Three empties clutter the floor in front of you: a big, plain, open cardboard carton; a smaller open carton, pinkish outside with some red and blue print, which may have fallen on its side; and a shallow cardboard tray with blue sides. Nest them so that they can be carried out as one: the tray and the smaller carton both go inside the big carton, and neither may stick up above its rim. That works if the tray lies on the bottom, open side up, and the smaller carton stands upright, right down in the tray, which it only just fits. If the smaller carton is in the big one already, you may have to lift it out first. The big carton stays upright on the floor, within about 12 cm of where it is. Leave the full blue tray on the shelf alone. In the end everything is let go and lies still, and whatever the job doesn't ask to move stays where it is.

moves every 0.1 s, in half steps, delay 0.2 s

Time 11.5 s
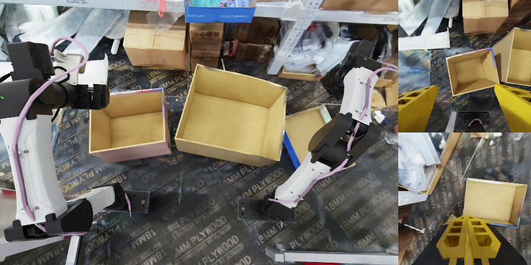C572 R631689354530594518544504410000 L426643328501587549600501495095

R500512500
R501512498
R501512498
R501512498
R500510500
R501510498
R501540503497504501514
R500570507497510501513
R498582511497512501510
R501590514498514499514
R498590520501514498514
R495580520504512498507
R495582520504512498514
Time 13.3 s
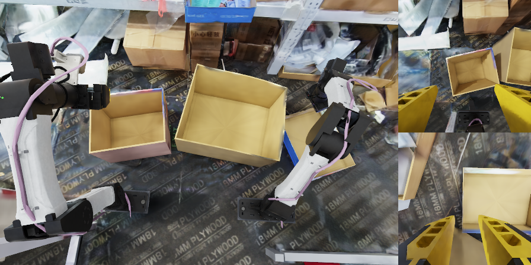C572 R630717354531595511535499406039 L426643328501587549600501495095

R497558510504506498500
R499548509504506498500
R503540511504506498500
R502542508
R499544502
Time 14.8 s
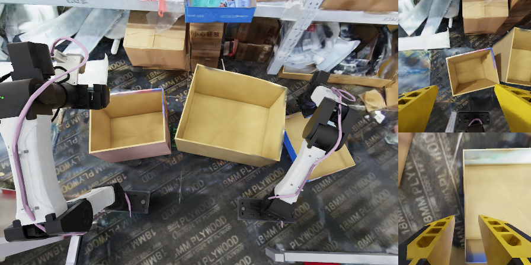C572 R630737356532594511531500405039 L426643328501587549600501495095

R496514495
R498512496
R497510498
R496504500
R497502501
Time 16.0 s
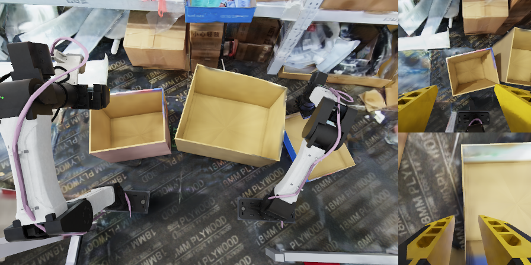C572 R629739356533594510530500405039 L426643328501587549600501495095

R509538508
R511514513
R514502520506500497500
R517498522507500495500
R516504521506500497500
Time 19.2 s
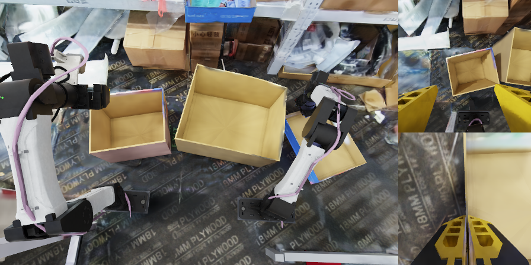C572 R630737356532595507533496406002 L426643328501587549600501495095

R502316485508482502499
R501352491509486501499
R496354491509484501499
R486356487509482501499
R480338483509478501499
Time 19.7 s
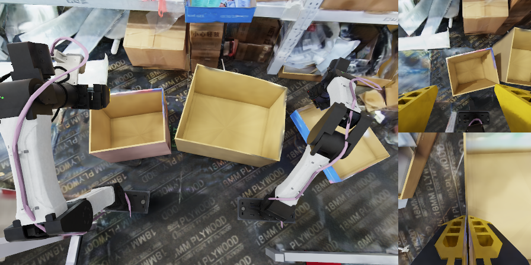C572 R632713354530595511540498408002 L426643328501587549600501495095

R485360486510484499499
R491394495511488497499
R494436494507494500499
R493466492503496502499
R496468495506498501499
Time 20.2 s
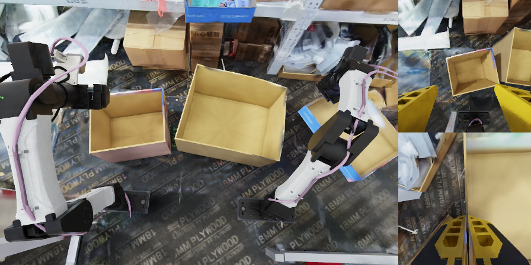C572 R630695353529594515548500412002 L426643328501587549600501495095

R500466500507498500499
R501466503508498498499
R501468503508498498499
R500472504508500498499
R501482503
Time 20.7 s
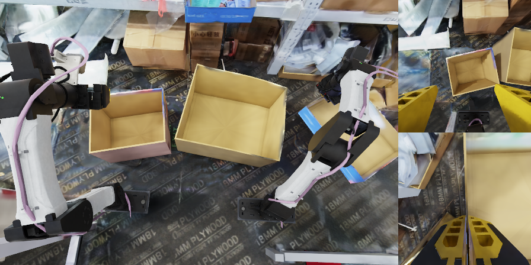C572 R630694352527595515549500413002 L426643328501587549600501495095

R501496503
R501504503
R501506503
R502506501
R502506501
R501506503
R501506503
R502506501
R502506501
R502506501
R500506500
R500506500
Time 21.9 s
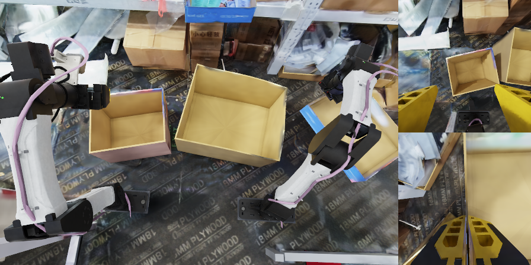C572 R630690352528594519549502413002 L426643328501587549600501495095

R480482498499496502499
R462460494499490502499
R443438490500486504499
R450440490501488503499
R434432494502484501499
R421436496501484498499
R408440495500482500499
R427452494500486500499
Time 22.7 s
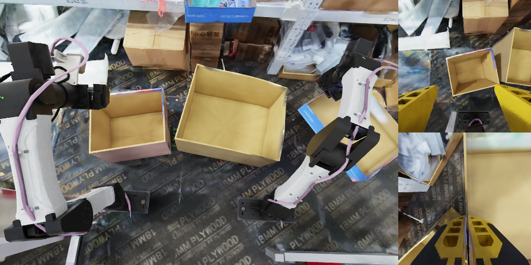C572 R623684352526595520553503415002 L426643328501587549600501495095

R431458492498488499499
R427464490497488498499
R415464490497486498499
R429464491499490497499
R430464489500490496499
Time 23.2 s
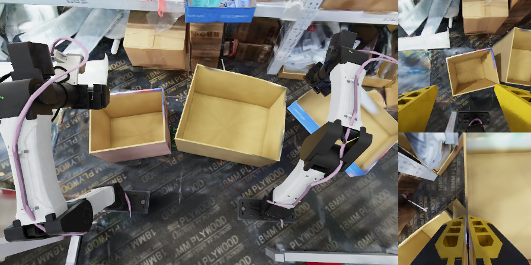C572 R609679354523595521562503421002 L426643328501587549600501495095

R429466487499490495499
R420470486497488494499
R436476483497492494499
R433476484499490495499
R434476482499492495499
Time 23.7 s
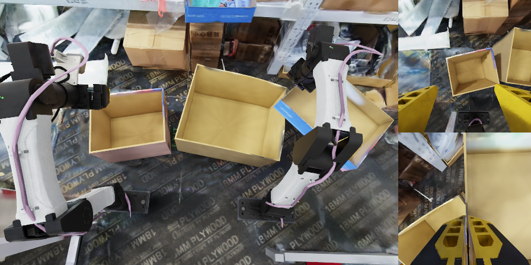C572 R593675355521595523569503428002 L426643328501587549600501495095

R423476481497490494499
R439480481497492494499
R437478482499490495499
R436476483500490496499
R424472484501488494499
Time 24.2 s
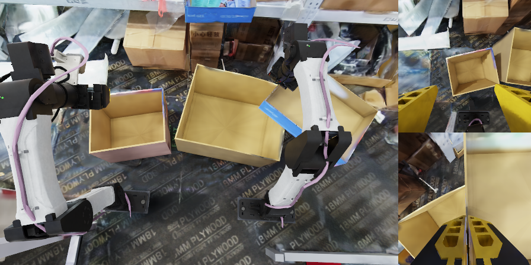C572 R577674356519595524575502434002 L426643328501587549600501495095

R440472484501490494499
R437472484503490495499
R438474483501490494499
R427474483501488494499
R443478483501490494499
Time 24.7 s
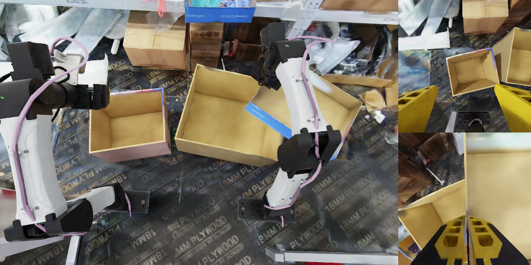C572 R563673355517595526580502441002 L426643328501587549600501495095

R440486484501490494499
R438492483499490495499
R428490484501488494499
R443492487500490496499
R438502487499488495499
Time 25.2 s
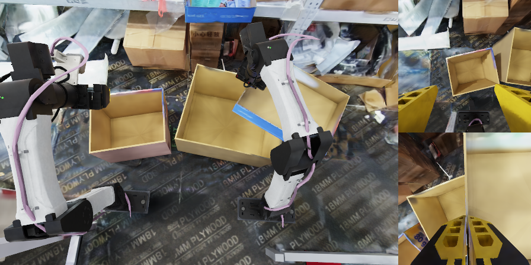C572 R549669354515594530585504448002 L426643328501587549600501495095

R438508487499488495499
R425510489499486495499
R439512490499488495499
R435512492500488496499
R435510492501490498499
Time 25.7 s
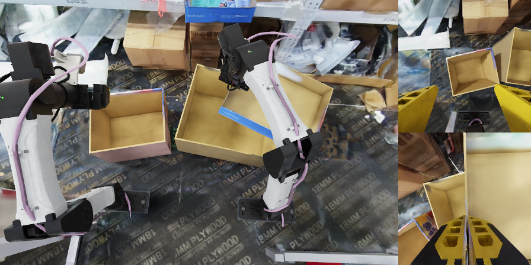C572 R534667353510593535590507457002 L426643328501587549600501495095

R421508496504486500499
R433510496504488500499
R430514496505488503499 L491516504504498500489
R427518499507486508499 L482530511510498499489
R414522501507484511499 L476542514514498499494
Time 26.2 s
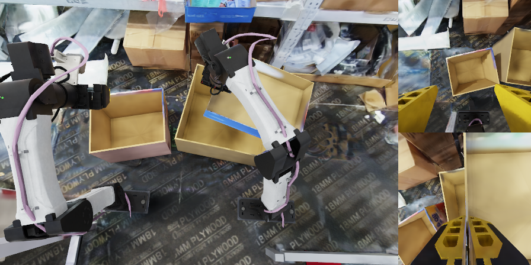C572 R520666351504592538593510466002 L425643328501587549600501495092

R422526499506484510499 L482524515519500499500
R434546494502486517499 L479526520525502501488
R447568492501486522499 L474538522528500500488
R458560492500488521499 L474538517525500501494
R474542497506490522499 L474538522527502502488
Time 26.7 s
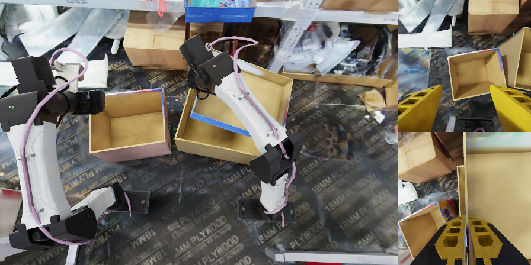C572 R507671351494591542595518474002 L420654328500585552600500500076

R484528504513492526499 L472534525531502502488
R495536501511494520499 L471538522530500504494
R502548504509496512499 L473536523530502504489
R505556512509496505499 L473530526532502505489
R508564509508496498499 L470532524531502506493
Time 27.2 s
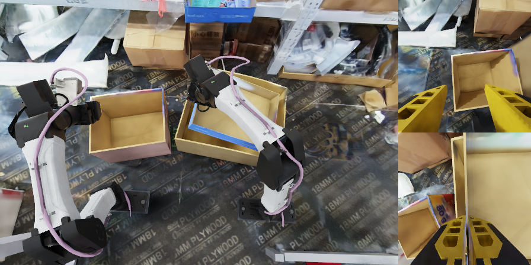C572 R505687348485591538594525476002 L414667328498580560600499505060

R505544507506496497499 L478516522526502506500
R504552509505496491499 L480514523526504506488
R504570509504498486499 L478516522526502506489
R509600505498498480499 L475530515526500506494
R510594499496498479499 L482518515522502506500
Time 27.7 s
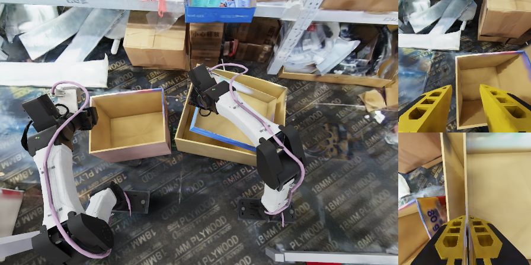C572 R506696349484590541593527477002 L408677329495574567600499508043

R513594498494498478499 L482514515523502509500
R510588499497498477499 L479516516524502510500
R507600500498496476499 L476532509521500508500
R506586494497496477499 L483520509518502506500
R507588492496496479499 L487524514518504506500
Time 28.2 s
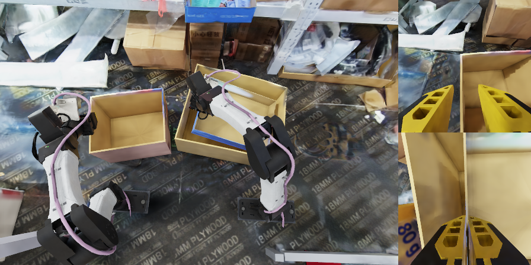C572 R508711351493592539595518474002 L404687328491569572599500512041

R508588493496496479499 L492536514515504506500
R509596496497496477499 L494554506510504503500
R508606493494496478499 L496532507510504503500
R507600492497496482499 L493502512513504505500
R504580498499496486499 L495482516514506508500
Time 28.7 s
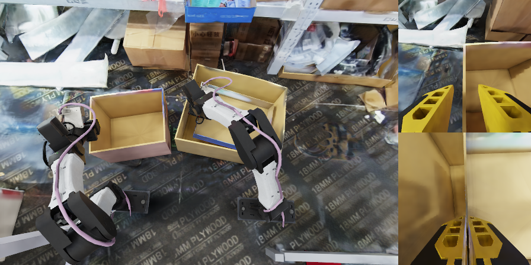C572 R509728351502594535596508474002 L402698327491567574599499514041

R502562501503496490499 L499484513510506506500
R500552500503496490499 L502492508507504504500
R501548498502496492499 L504494505506504501500
R504546493501496491499 L505496503
R506540490499496490499 L503498502
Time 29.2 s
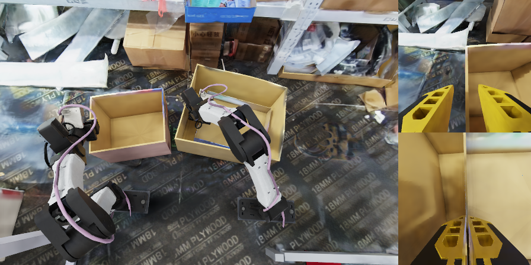C572 R509741351505594534597504474002 L401698329489563577599501513041

R510546483495496488499
R513552478494496487499
R515556474492496486499
R517562471490496485499
R522568466488496484499
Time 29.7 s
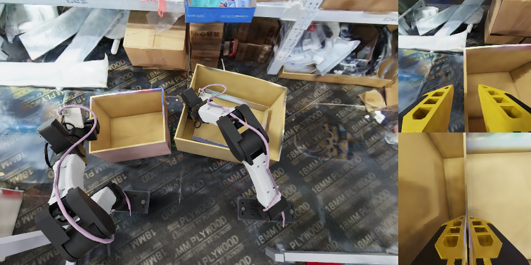C572 R507741354503592539596508474002 L401697329490562578599501512041

R523566465487496483499
R524568459485496482499
R524568459485496482499
R525568457483496481499
R525568457482496483499
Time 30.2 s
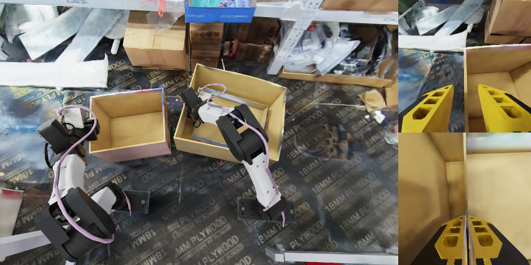C572 R507741355502591541596509474002 L401697329490562578599501512041

R523568456482496483499
R524566454482496483499
R523566453483494485499
R523566453481494484499
R524564451480496486499
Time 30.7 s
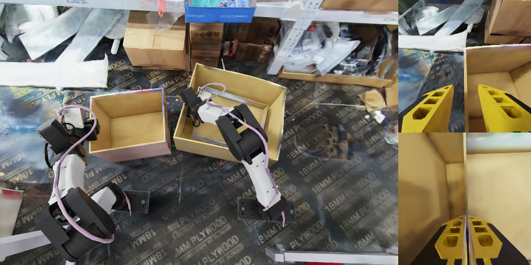C572 R506741356503591542596509474002 L401697329490562578599501512041

R523564449480496486499
R523562449480496486499
R525562450480496486499
R523562449480496486499
R500500500500500500499
hold
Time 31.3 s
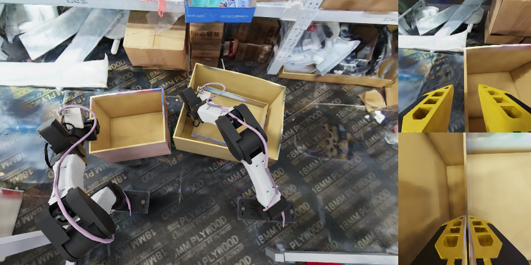C572 R506741357503590544596509475002 L401697329490562578599501512041

R501492498
R501494498
R503488490497500501499
R506482482495498501499
R512486472492498502499
R517486463489498503499
R517486459486498504499
R512484468488500505499
R512482472490500506499
R513484473491502504499
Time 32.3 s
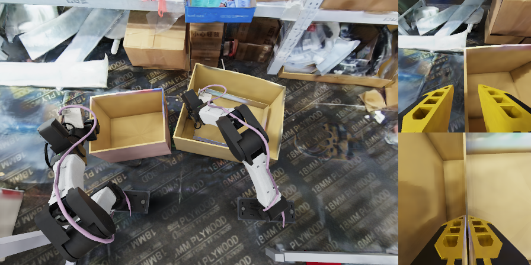C572 R508742354502591542597508477002 L401697329490562578599501512041

R514484471488502505499
R515484474490502506499
R512486475491502504499
R512490479491504504499
R514488480491504504499
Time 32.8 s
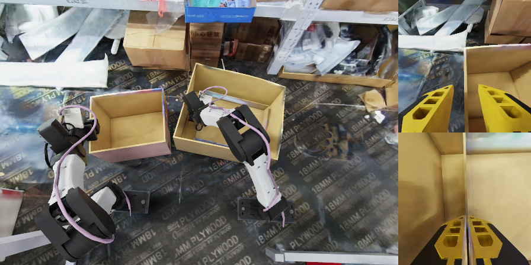C572 R508743352501592540597508479002 L401697329490562578599500512041

R514488480491504504499
R514488480491504504499
R514488480489506503499
R514488480489506503499
R514488480491506504499
R514488480492506502499
R510486487492506502499
R508486493496506500499
R507488500498506499499
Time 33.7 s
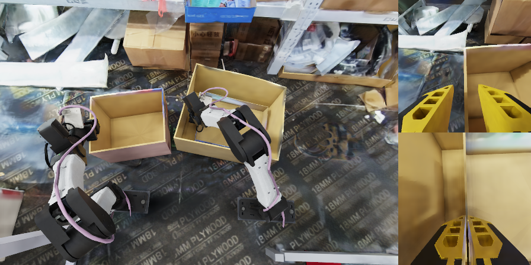C572 R508743349498593537598510480002 L401697329490562578599500512041

R507488500
R507488500
R506490501
R502490508
R498492515507498500499
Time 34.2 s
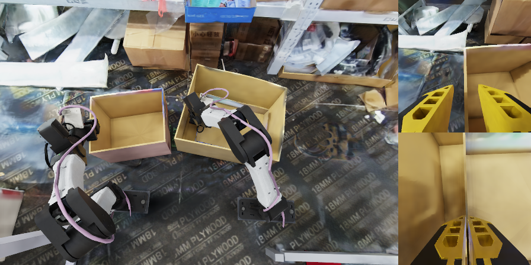C572 R509743348500594534597509477002 L401697329490562578599500512041

R496492519510494499499
R494492518510494499499
R494492518510494499499
R494494518509494501499 L500520500491500499500
R494494518509496501499 L498536499485500498500
R494494518507496500499 L498542499482500499500
R495496516507496500499 L497540501484500500500
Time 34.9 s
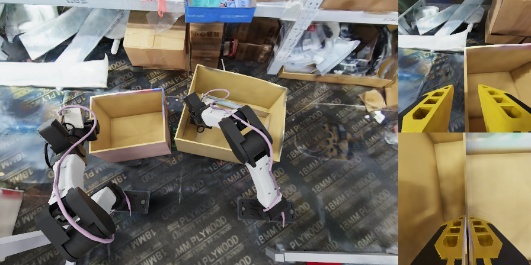C572 R510743347501594533596508475002 L401699329490564576599500513041

R494496515507496500499 L500528504487502502500
R494498515507496500499 L499524506489504503500
R492498514506496501499 L498518508491504504500
R491498511505496503499 L497514510494504503500
R491500511 L496510511494504503500
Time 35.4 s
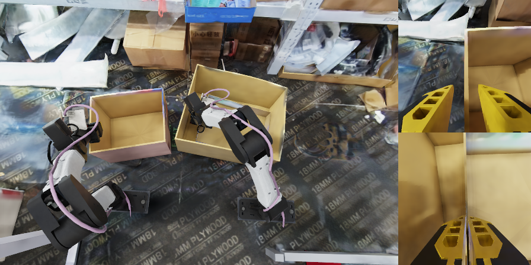C572 R510743347502594534597507475002 L401706327491571570599499514041

R492500509 L497510512494504503500
R492502509 L496508514494504503500
R494502506 L496500514497504505500
R495502504 L494496515
R496502502 L495492513
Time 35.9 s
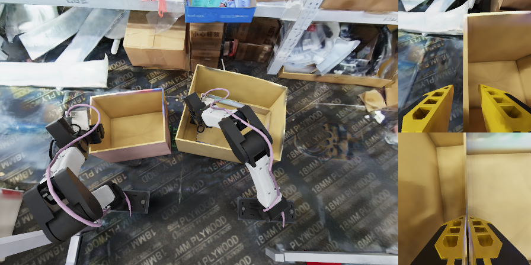C572 R510743348501594535597507477002 L401710327492575565599499513041

R496502502 L496492514
R496502502 L496492514
R497502501 L496492514
L496492511
L498494508
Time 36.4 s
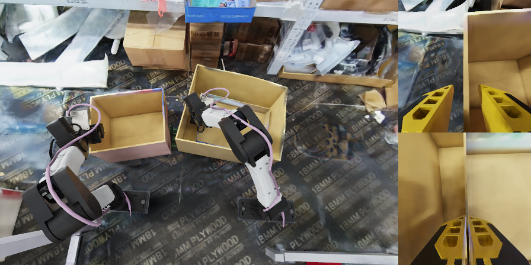C572 R510743348501593536597507479002 L401710327491575565599500513041

L500498504
R497500498
R497500498
hold
R496500500
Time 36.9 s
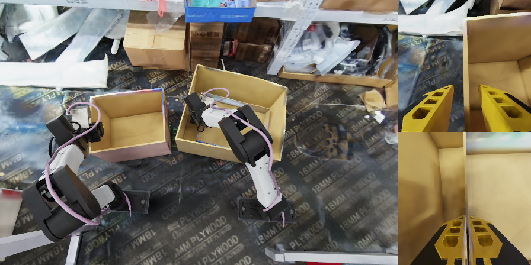C572 R510743349501593536597508478002 L401710328491575565599501512041

R496500500
R496500500
hold
hold
R497500501500500500521 L500500500501498498460
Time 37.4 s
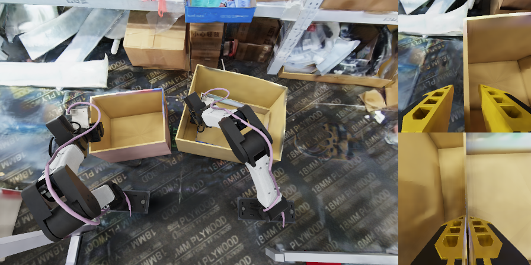C572 R510743349500593536597509477002 L401710328491575565599501512041

R497500501500500500521 L500500500501498498460
R497500501500500500515 L500500500501500498483
hold
hold
hold
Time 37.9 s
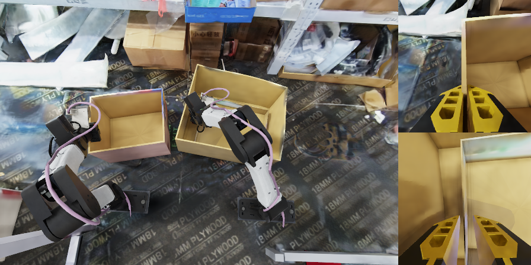C572 R509743349500593536597509477021 L401710328491575566599501511004

R501470498498500499500 L504486498498500499497
R505440496497500498500 L506474494495500497497
R507412492 L508460491493500496497
R519374490497498498500 L504422500499502497497
R527338493502498501500 L501388514504506500497
R518354506507498504500 L503404518507506500497
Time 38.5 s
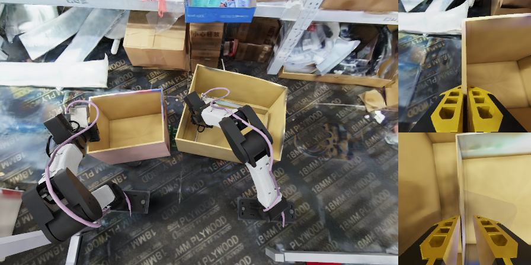C572 R512741346504595530597503477022 L401707327491578563599502512004

R530354504507496504500 L507390525507510500497
R547364490503496502500 L515384522502514497497
R567360476500494500500 L522360526500518496497
R579348472501494498500 L522346534502520497497
R583350465503494499500 L529354530500522493497
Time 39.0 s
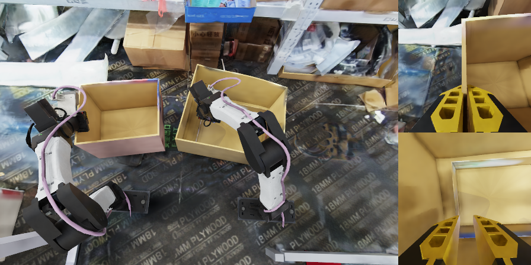C572 R519720344506596528597501475022 L398687332490576564600506508004

R585360457501492498500 L538368527496524491497
R585368453501492498500 L550374522494526490497
R586372451501490498500 L560370524496526491497
R576384456503490499500 L554412511499520490497
R565392464507492500500 L541458496498514487497
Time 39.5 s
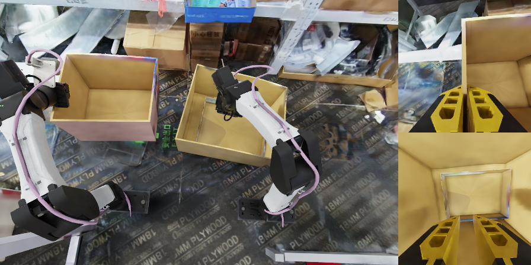C572 R538695339509596526597498474022 L400653343495575566599511496004

R551400472511492502500 L530498485496508486497
R533416480511492502500 L524502486495506488497
R528422484512492503500 L519492495502506489497
R523426488514494504500 L518488501505506491497
R525428489516494505500 L515486502507504492497
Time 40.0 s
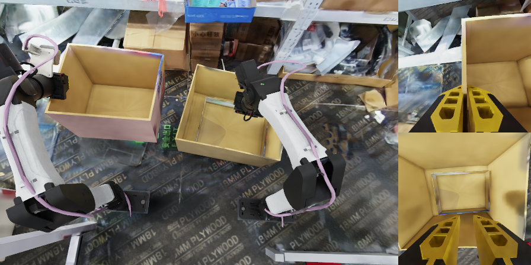C572 R548683334511596525597496475022 L403649342499577564599509491004

R521428491518496506500 L510486503506504494497
R515432495518494506500 L506488501505502496497
R511438497518494506500 L502488501
R509442496518496506500 L500492500
R509444496518496506500 L498496499
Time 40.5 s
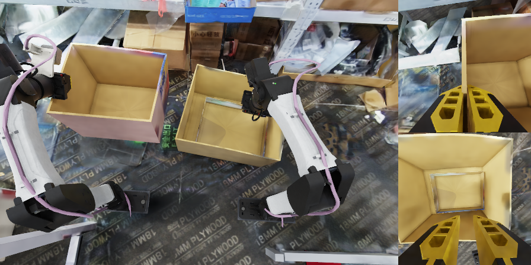C572 R553678332511596525597496475022 L405648343504576565599505489004

R509442496518496506500
R508440498519496504500
R504444500519496504500
R500450500518496506500
R500454500518496506500
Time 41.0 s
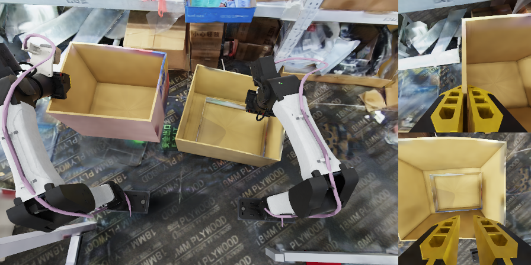C572 R555675331511596526597496475022 L405648343504575566599505488004

R499456502518496506500
R499454502518496506500
R499456502518496506500
R499460502516498505500
R498472503512498503500
R496488507506498501500
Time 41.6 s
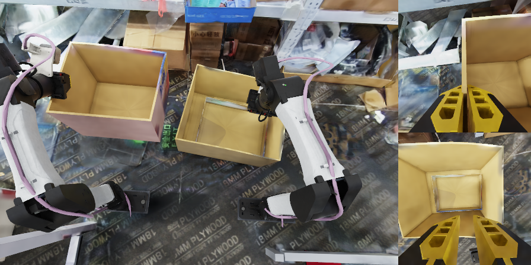C572 R556671330509595530597498476022 L405648343504575566599505489004

R497500505
R497502505
R498504503
R498504503
R499504502
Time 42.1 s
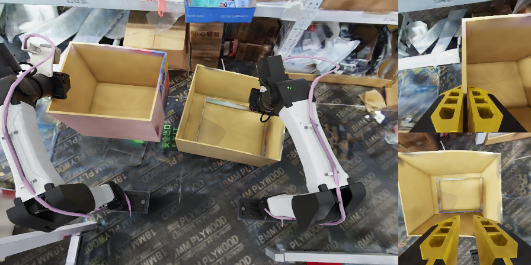C572 R556669331508594534597500477022 L405648343504575566599505489004

R500504500
R500504500
R500504500
R500504500
R502504501
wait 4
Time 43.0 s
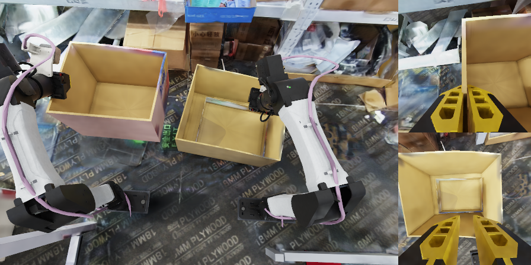C572 R556669331508594533597500477022 L405647343504575566599505489004

R526496492498502499500 L521480503
R553492485497504501500 L542460508498500496497
R575488479496506500500 L558438511497502494497
R555486477 L546450508497500494497
R550482474499502502500 L549476508493498492497
R553478473501502503500 L558498508486498492497
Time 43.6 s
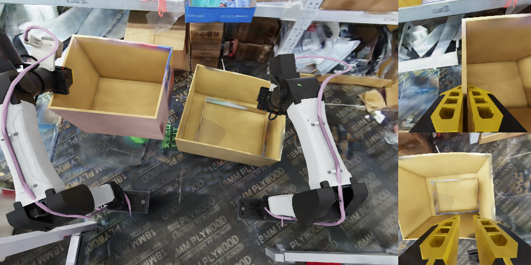C572 R566669331510595530596499471022 L413637344506572569599505487004

R565476471501504503500 L572494512488500493497
R555478474 L556490514491500495497
R549476475503502499500 L556490512496496495497
R554476476503502499500 L559494514495496497497
R564474473504504500500 L573494517
